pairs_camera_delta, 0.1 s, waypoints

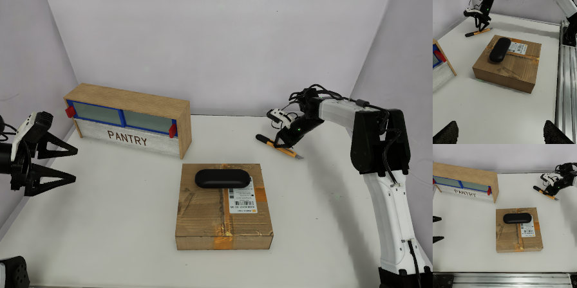R 236 -11 981, -40 41 82, -65 50 -57, 53. L -301 42 549, 85 13 51, 32 63 -71, 82. Camera 678, 2 -74 -67

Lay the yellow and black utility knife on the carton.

R: position x=-1 y=+16 z=+9 rotation rx=-0.6 ry=-0.1 rz=+0.1 grip=+1 | L: position x=+0 y=+0 z=+0 rotation rx=+0.3 ry=+0.0 rz=+0.2 grip=+1
